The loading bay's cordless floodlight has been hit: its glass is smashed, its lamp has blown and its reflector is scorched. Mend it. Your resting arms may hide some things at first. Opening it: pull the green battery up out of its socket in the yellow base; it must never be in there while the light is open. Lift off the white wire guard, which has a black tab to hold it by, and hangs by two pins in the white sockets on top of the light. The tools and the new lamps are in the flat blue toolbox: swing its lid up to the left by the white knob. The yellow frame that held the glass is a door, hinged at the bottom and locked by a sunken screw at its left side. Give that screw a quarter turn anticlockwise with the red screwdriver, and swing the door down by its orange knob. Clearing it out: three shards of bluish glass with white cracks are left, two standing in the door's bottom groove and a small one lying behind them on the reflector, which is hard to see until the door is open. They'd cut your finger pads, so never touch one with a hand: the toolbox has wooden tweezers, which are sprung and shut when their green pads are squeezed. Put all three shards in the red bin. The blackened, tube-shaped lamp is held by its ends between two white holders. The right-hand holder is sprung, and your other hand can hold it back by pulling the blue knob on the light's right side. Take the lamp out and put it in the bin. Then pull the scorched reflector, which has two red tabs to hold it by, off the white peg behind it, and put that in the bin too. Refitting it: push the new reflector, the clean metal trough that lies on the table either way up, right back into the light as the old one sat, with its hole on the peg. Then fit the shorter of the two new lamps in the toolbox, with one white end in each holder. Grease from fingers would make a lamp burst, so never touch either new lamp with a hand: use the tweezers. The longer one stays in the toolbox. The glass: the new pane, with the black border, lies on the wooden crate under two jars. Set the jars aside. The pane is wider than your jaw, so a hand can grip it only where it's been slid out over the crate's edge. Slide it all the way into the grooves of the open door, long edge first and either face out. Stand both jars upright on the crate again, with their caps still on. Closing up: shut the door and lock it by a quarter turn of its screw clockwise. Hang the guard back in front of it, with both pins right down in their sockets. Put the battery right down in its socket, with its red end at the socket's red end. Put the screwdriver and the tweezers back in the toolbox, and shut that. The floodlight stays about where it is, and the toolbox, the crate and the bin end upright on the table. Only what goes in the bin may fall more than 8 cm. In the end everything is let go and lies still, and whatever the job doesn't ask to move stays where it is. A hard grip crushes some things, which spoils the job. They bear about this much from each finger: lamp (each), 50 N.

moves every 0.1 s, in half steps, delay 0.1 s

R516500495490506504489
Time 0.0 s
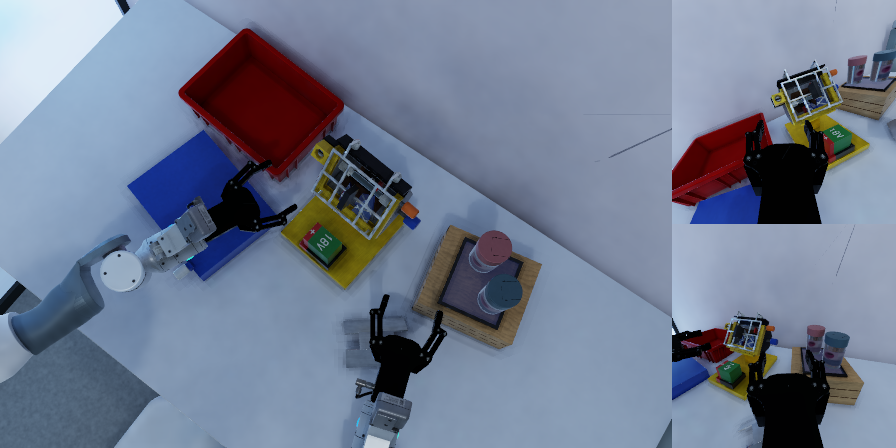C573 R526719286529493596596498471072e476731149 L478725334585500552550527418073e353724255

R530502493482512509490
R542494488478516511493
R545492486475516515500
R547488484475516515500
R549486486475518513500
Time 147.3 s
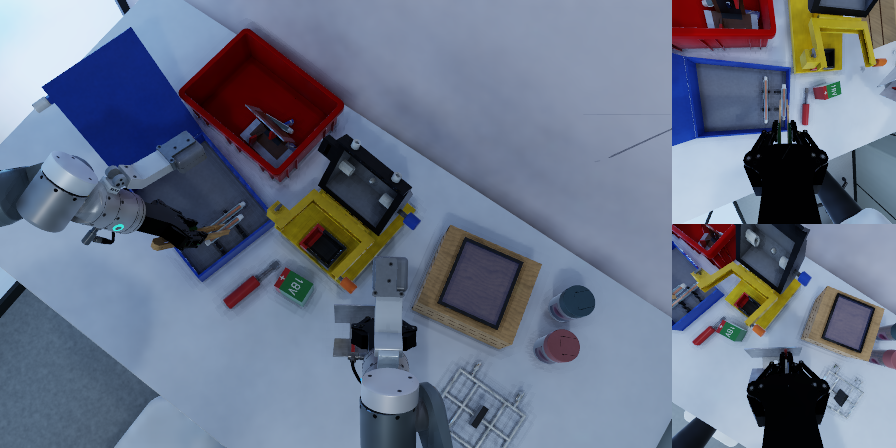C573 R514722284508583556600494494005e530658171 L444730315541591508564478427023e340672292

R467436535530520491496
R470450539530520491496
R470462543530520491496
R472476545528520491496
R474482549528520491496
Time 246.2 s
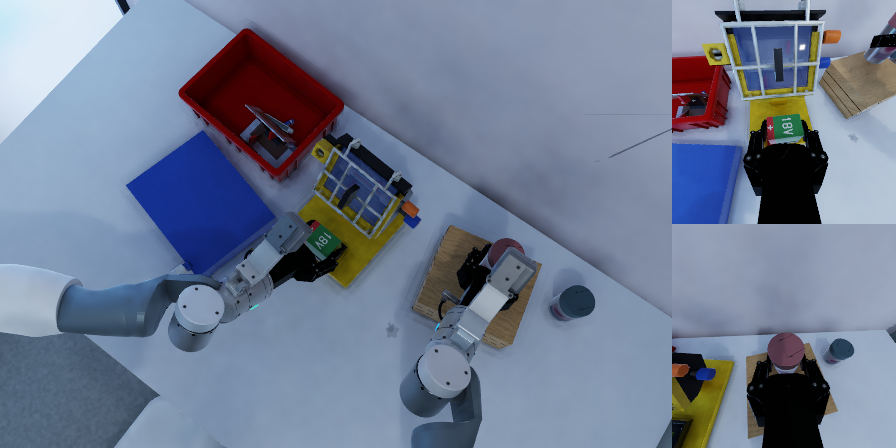C573 R561726305549552570582501442047e527665182 L495738316562555556567500426058e373703284

R500518500 L500510508
R498520500 L500512504
R498518500 L500510502
R498512500 L500506500
R500506500
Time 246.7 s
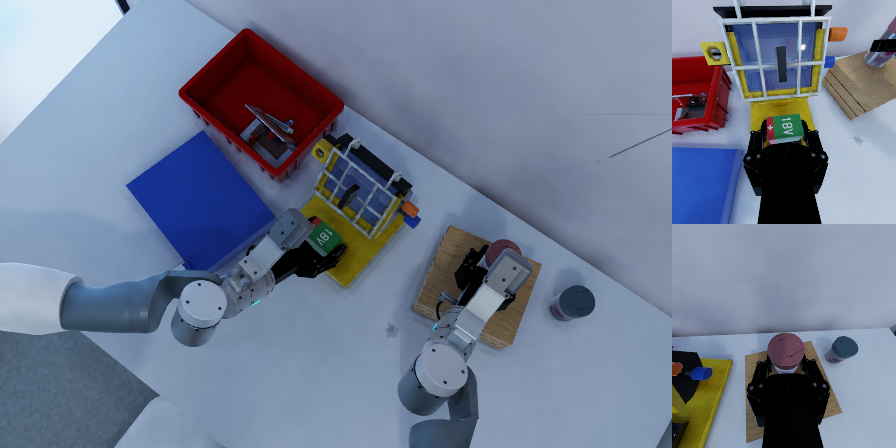C573 R561729305549552570582501442047e527666183 L495740318562554556567500426058e373703284

R498504500
R498504500
R498504500
R498504500
hold
hold
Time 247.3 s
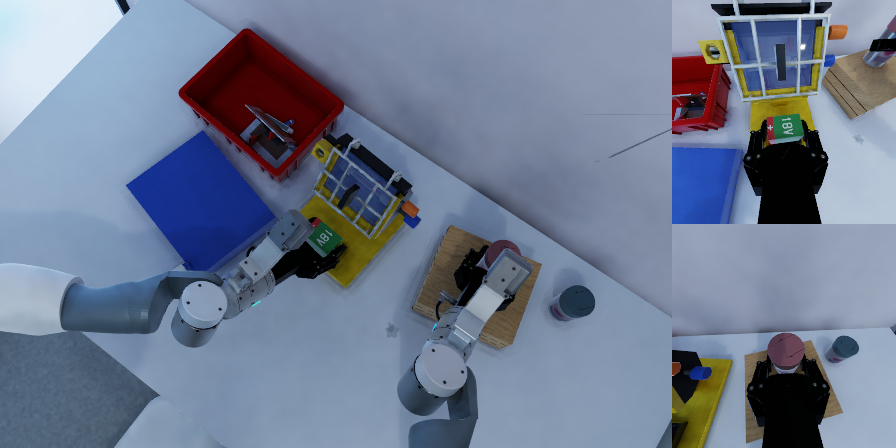C573 R561730305549552570582501442047e527666183 L495741317562554556567501426058e373703284

hold
hold
R500500500500500500516
R500500500500500500516
R500500500500500500514
hold
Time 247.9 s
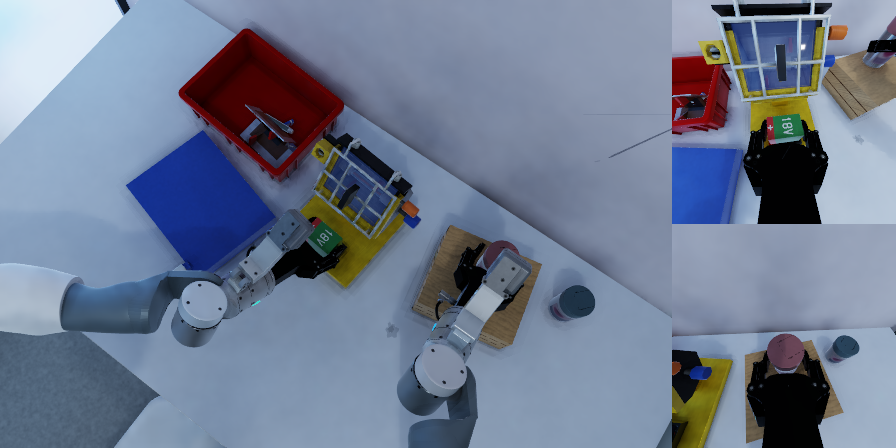C573 R561730305549552570582501442061e527666183 L495740318562554556567501426058e373703284

hold
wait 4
R485486479 L502502500502500498490
R472470457 L502506500
R474458445 L500510498
R480458441 L500508498
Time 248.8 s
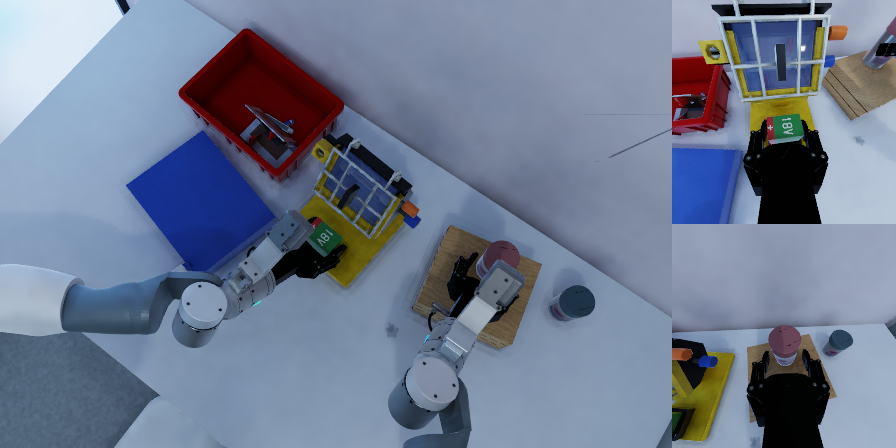C573 R557726298549552570581501442061e528664177 L495741318562554557567501426058e373703284

R488474458 L502504500
R519494465500494500500 L502504500
R542508460500492498500 L500504500
R560514450500496498500e504512444 L500504500
R558516452500494500500e502514448 L500506500
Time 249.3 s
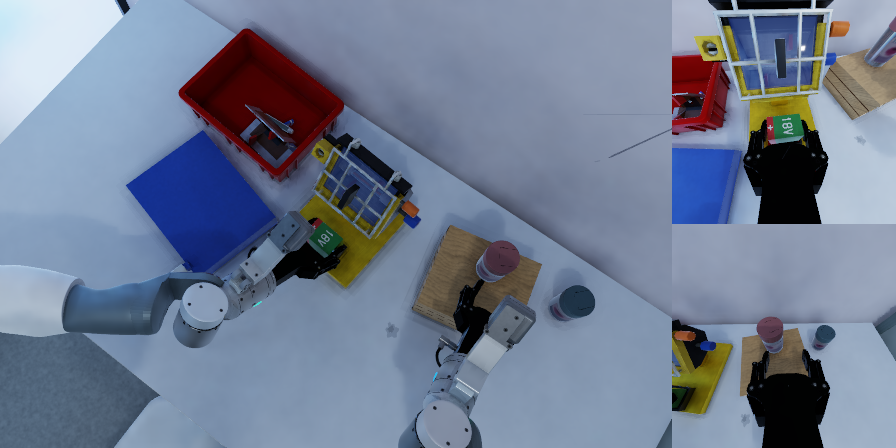C573 R561724288546551573584500446061e530662164 L495742318562554557567500426058e373703283

R558520452500494502500 L500506500
R558518452500496500500 L500506498
R560528462500496498500 L500510498
R563536471500494498500 L500512498
R561540475498494500500 L498514498
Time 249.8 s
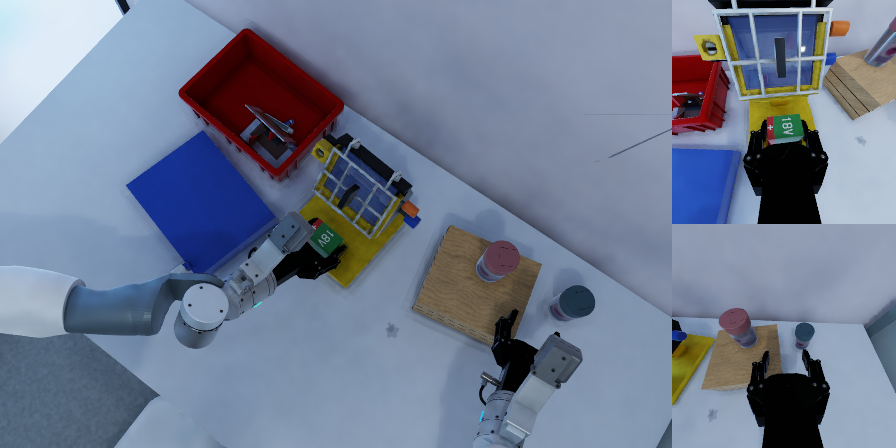C573 R575730279541551576588500453061e530664157 L495742318563553557567500426057e373704283

R555538486500496500500 L498516498
R544534498502496498500 L496518498
R532532501500496500500 L496518498
R526528501498496500500 L496518498
R522520501 L496520498
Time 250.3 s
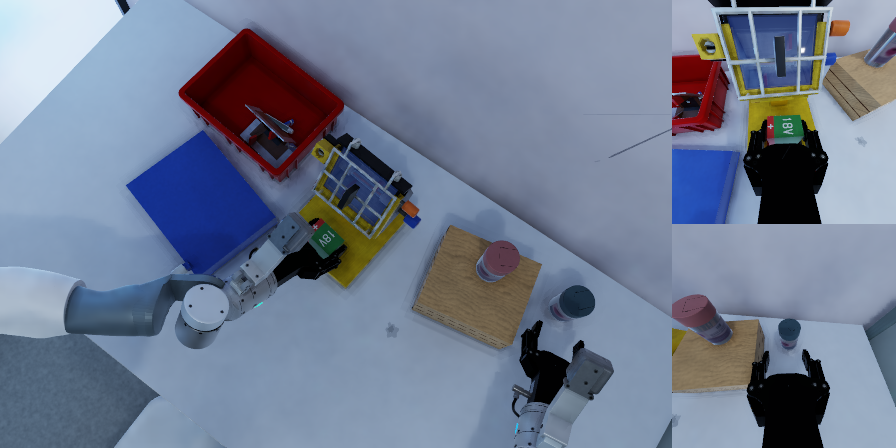C573 R585738278538550578590500456061e530668160 L496743318563552557567500426057e373704283

R514514505e498518512 L496520498
R510510510e498518510 L496522498
R506510512 L494522498
R506510510 L494524498
R506508510 L494524496
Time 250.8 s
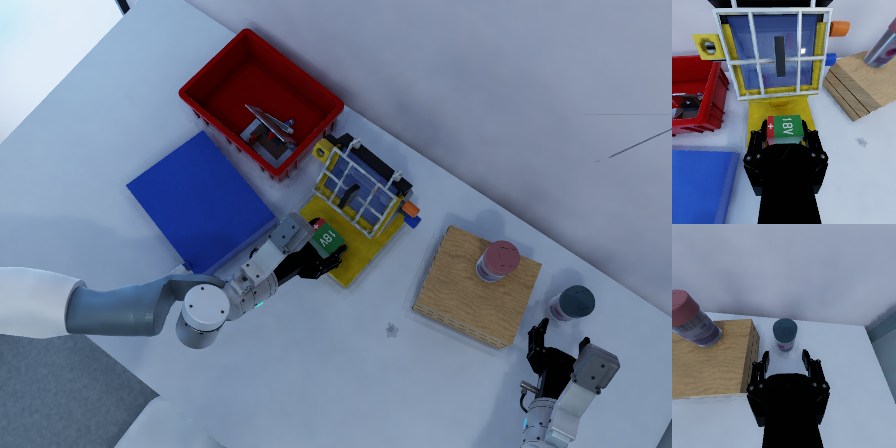C573 R588741280538551578590499457061e530671164 L496743318563552558567500426057e373704283

R506506512 L494524496
R504504508 L494524496
R502500504 L494524496
L494524496
L494524496
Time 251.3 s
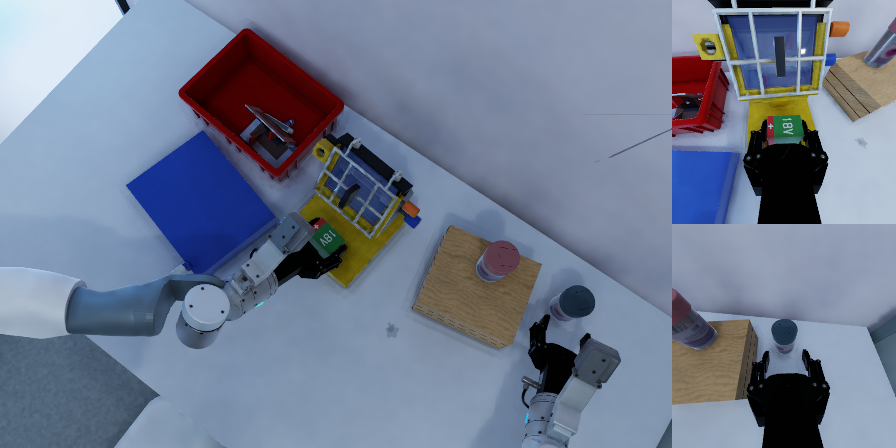C573 R589742281538551578590499457061e529673167 L496743318563552558567500426057e373704283

L494524496
L494524496
L494524496
L492524496
L492524496
L494524496
L494524496
L492524496
L492524496
L494524496
R509510518502498500500 L494524496
R515520533 L492524496
R511520526 L492524496
R509516522 L494516496500498498490
R513514519 L494508496500496494490
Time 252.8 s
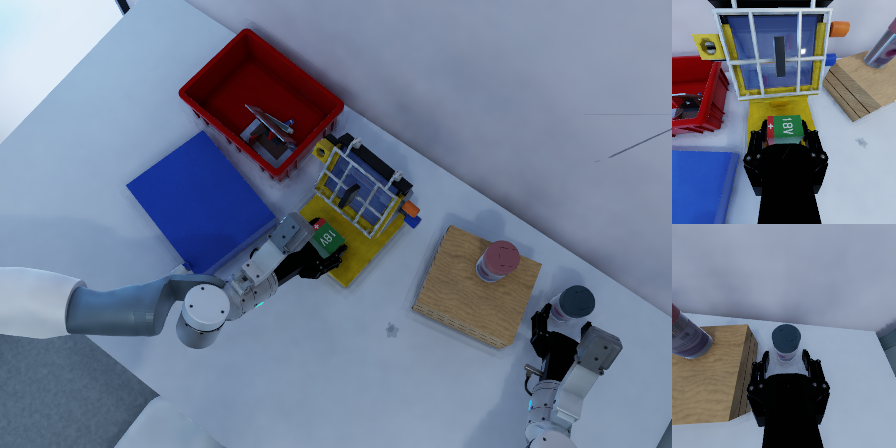C573 R592745286537550578590500457061e528675173 L496743318564550558568499426057e373704283

R509514522 L494504496500496494490
R509512514 L494500498
R506510512 L496496498502498496490
R506510510 L498494498
R504512510 L500494498502498496490
